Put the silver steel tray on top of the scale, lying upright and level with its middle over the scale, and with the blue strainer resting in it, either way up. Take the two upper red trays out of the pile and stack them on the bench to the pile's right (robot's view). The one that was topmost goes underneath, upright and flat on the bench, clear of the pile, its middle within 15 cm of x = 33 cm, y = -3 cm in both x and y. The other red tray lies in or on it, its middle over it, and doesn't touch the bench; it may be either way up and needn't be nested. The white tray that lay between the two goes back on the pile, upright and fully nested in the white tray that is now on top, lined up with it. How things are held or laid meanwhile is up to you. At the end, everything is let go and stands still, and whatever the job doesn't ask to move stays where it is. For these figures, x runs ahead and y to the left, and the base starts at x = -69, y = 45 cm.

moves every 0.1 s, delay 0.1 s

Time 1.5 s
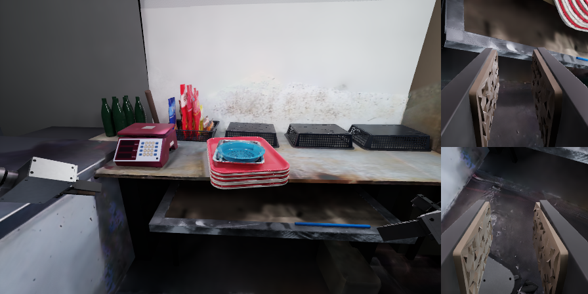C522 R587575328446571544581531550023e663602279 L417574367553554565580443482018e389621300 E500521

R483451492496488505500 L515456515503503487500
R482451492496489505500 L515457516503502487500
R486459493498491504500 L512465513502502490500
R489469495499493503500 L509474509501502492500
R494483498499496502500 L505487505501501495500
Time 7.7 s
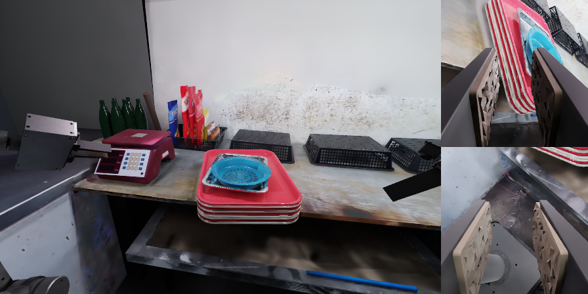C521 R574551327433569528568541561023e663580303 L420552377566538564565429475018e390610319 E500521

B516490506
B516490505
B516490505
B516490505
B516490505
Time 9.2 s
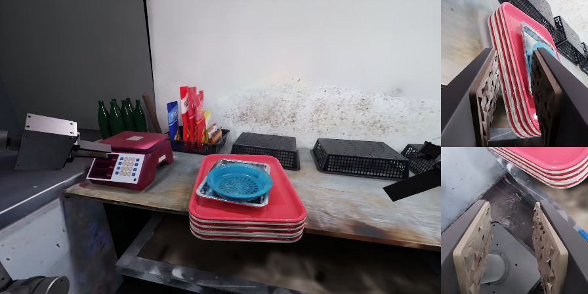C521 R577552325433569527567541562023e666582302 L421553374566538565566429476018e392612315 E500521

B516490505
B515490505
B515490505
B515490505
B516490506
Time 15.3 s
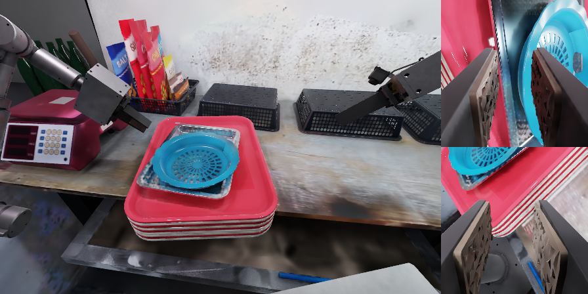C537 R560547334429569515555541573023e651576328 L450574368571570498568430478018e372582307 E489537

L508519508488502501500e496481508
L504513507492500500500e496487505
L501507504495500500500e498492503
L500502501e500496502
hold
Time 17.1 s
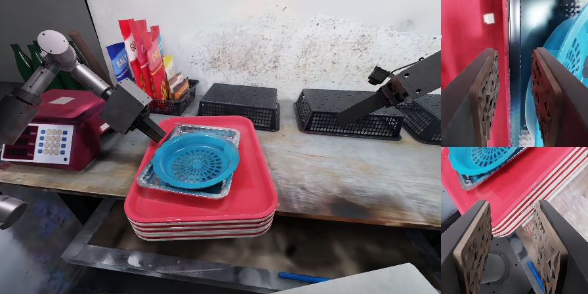C537 R560547334429569515555541573023e651576328 L456583370571570487568428486018e371577310 E489537

L503503499
L502503499
L502502500
L502501500
L502501500
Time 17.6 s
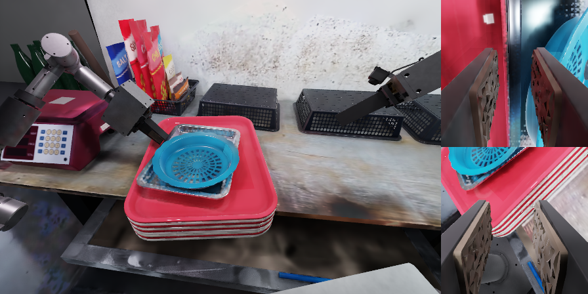C537 R560547334429569515555541573023e651576328 L457584370571570487568428486018e372578309 E489537

L501502500
L501502500
L502502500
L502502500
L502502499
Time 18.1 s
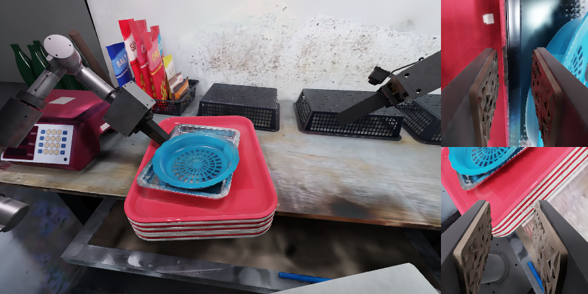C537 R560547334429569515555541573023e651576328 L458585370571570487568428486018e372578309 E489537

L502502499
L501502500
L501502500
L502502500
hold
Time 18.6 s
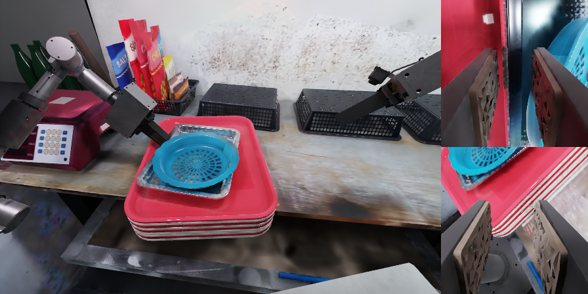C537 R560547334429569515555541573023e651576328 L459586370571570487568428486018e373579309 E489537

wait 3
L501501500
hold
L501501499
L502502499
L502502500
L501502500
L501502500
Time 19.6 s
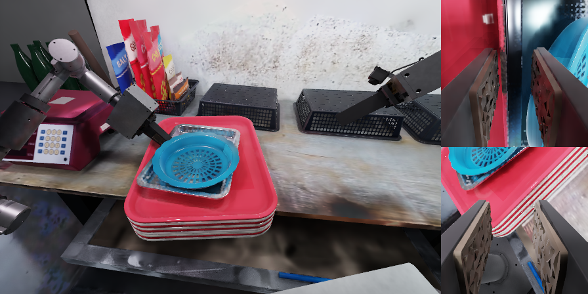C537 R560547334429569515555541573023e651576328 L460587369571570487568428486018e373579309 E489537

L502501500
L502501499
L502502499
L502502500
L502502500
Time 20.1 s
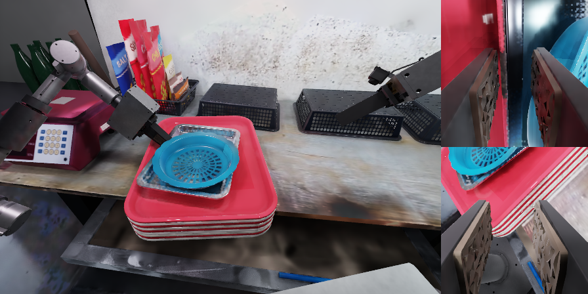C537 R560547334429569515555541573023e651576328 L461587369571570487568428486018e373580309 E489537

L502502500
L502502500
L502502500
L502502499
L500500500
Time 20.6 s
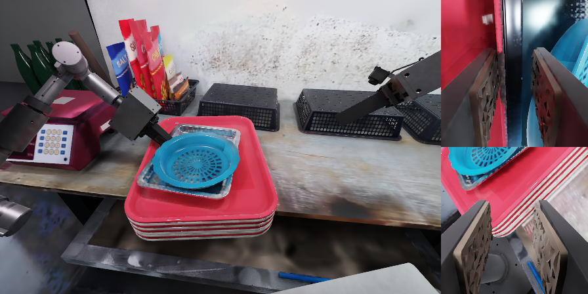C537 R559547334429569515555541573023e651576328 L462588369571569487568428486018e374580309 E489537

L500500500
hold
hold
L500500500500500500482
L500500500500500500482
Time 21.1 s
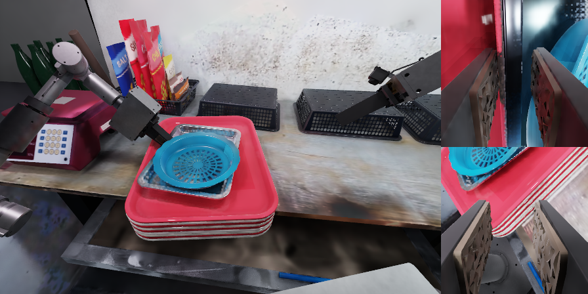C537 R560547334429569515555541573023e651576328 L462588369571570487568428486007e374580309 E489537

L500500500500500500494
L500500500500500500494
L500500500500500500494
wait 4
L500494500
L500488500
L495481500500497500494
L489476501500493500494
L480476503500487500494
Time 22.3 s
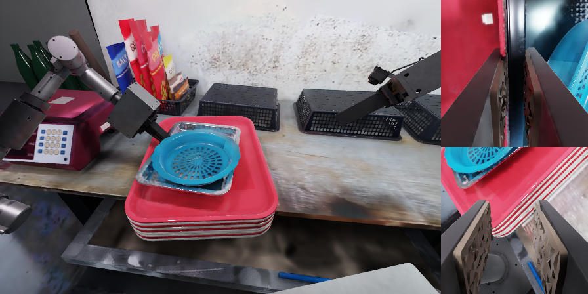C537 R560547334429569515555541573023e652576328 L460582369571570490569429490007e371579308 E489537

L474477503500483500494
L470479503501483500494
L469481503501482499494
L469482503500482499494
L468482503500482500494
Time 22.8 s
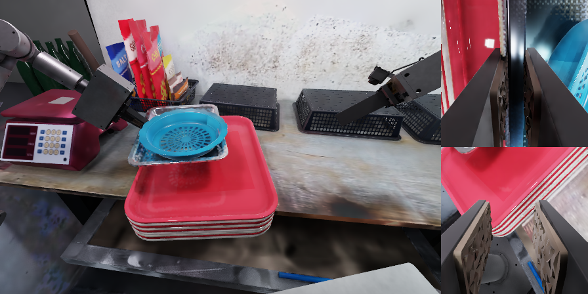C537 R560547334429569515555541573023e651576328 L446572370571570511569428511007e361580303 E489537

L469481504500482500494
L469481503500482500494
L469481503500482500494
L469481503501483500494
L468481503501482500494
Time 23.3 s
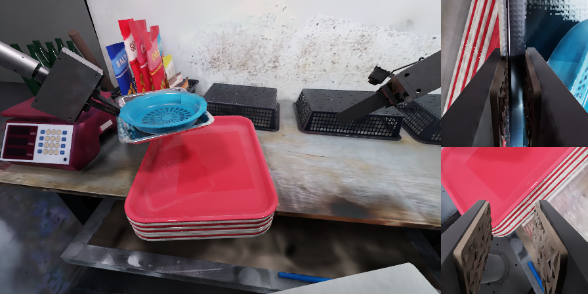C537 R560547334429569515555541573023e651576328 L430562373562570534562429534007e350578298 E489537

L468481503500482500494
L469481503500483500494
L469480503501482500494
L468480503501482500494
L468480503500482500494
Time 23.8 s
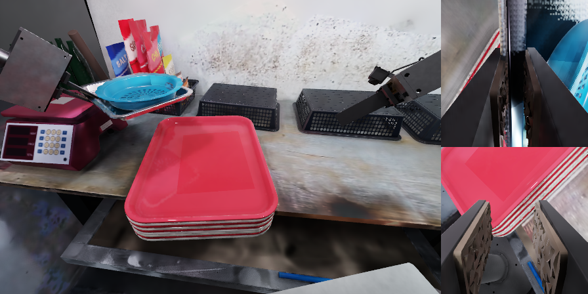C537 R560547334429569515555541573023e651576328 L411551374545570555545429554007e342572294 E489537

L469480503500482500494
L469480503501483500494
L469480502501482500494
L469480502500482500494
L469479503500483501494
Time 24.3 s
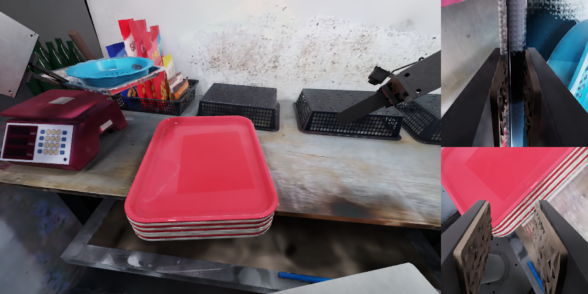C537 R560547334429569515555541573023e651576328 L394541376524570567524429566007e337563293 E489537

L469479503501482501494
L475483502501485500494
L481487501500489500494
L491492500500495500494
L498497500
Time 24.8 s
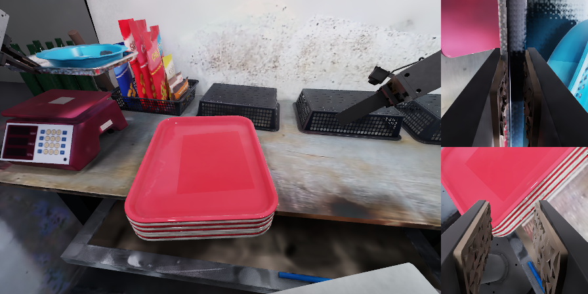C537 R560547334429569515555541573023e651576328 L382534377507571571509429570007e335557294 E489537

hold
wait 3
L494506503e497506495
L478524508500501499494e490521482
L457545510499501498494e482537465
L440560507e479543451
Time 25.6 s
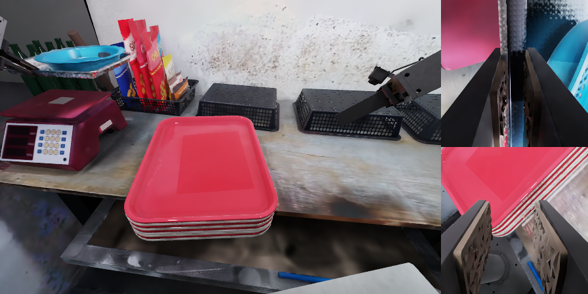C537 R560547334429569515555541573023e651576328 L374542380510569571510428569007e332563286 E489537

L432562501e480540444
L437553495499498501494e484531448
L458534494e491518465
L483515497e497507485
L497503499
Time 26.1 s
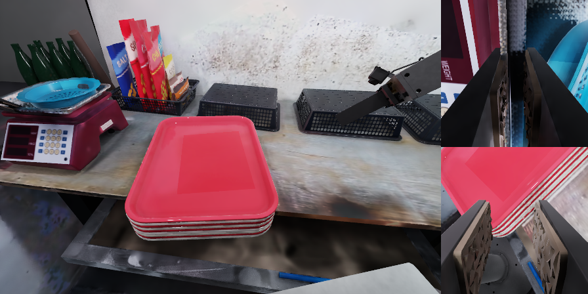C537 R559547334429569515555541573023e651576328 L348564380508571570509429570007e325577267 E489537

hold
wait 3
L500501500
L501502500
L501502501
L500503500
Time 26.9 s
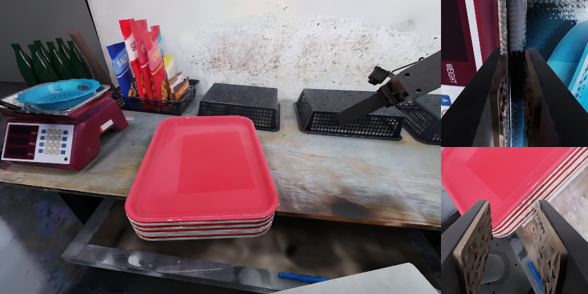C537 R560547334429569515555541573023e651576328 L348565380508571570509429570007e325577266 E489537

L499503500
L500503500
L500503500
L500503500
L500503500
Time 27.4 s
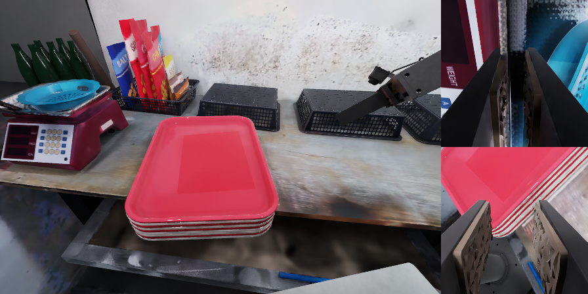C537 R560547334429569515555541573023e651576328 L348565380508570571509429570007e325578266 E489537

L500502500
L500503500
L500503500
L500502500
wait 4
L500501500500499500514
L500501499500499500508
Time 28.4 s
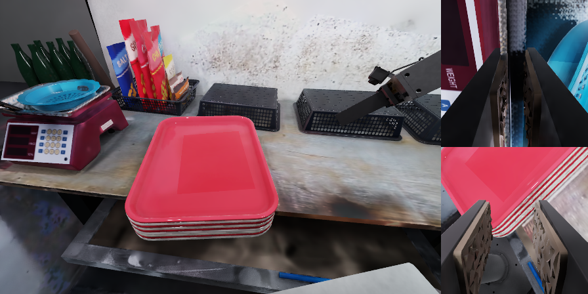C537 R560547334429569515555541573023e651576328 L348565380507570571508428569016e325578265 E489537

L500500499
hold
hold
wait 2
L499495496
L498490491
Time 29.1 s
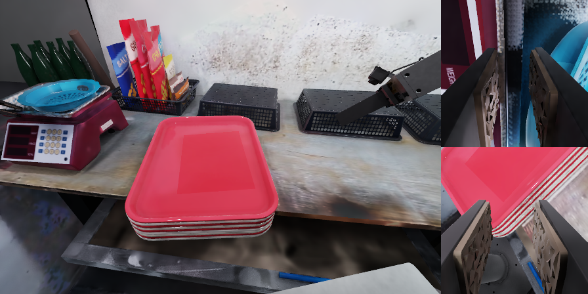C537 R560547334429569515555541573023e651576328 L348565380507570571508428569016e324577265 E489537

L498484484
L498480480
L514478483499506502506
L530477487497512504506
L535476489497514504500
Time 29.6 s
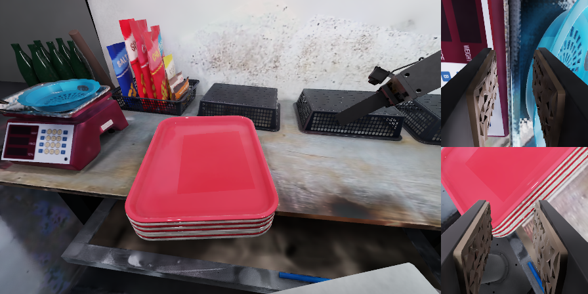C537 R560547334429569515555541573023e651576328 L354555371512572569516430570021e323572267 E489537

L536475489497514503500
L536475489497514503500
L535475490497514504500
L535476489497514504500
L536476489497514504500
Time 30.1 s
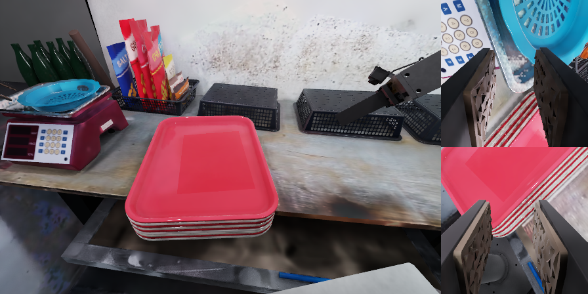C537 R560547334429569515555541573023e651576328 L373543364524577559539437567021e325561278 E489537

L529480491497511503500
L523483493498508502500
L512491497500505501500
L503497500
hold
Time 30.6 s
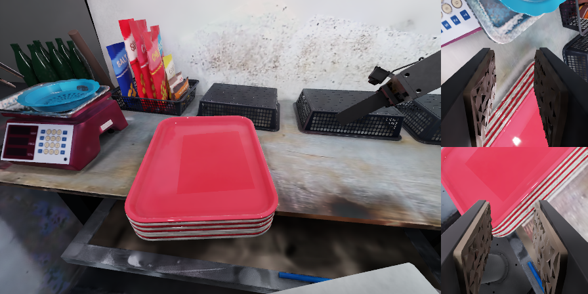C537 R560547334429569515555541573023e651576328 L383536361528580553550440563021e328552286 E489537

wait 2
L505501500500501501500e501497501
L518504501500505503500e502494504
L535507501499511505500e504489507
L549512500499516506500e506485510
L559519498499520507500e508483512
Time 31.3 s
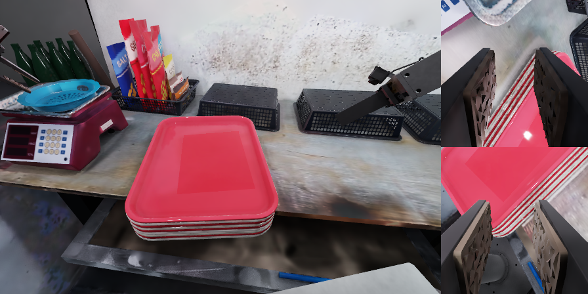C537 R560547334429569515555541573023e651576328 L396541361531582548563445555021e330548289 E489537

L565526493498522508500e510480513
L567532487496523509500e511476514
L565537483495524508500e513474514
L559541479494522507500e513475513
L550544475493520506500e514475512
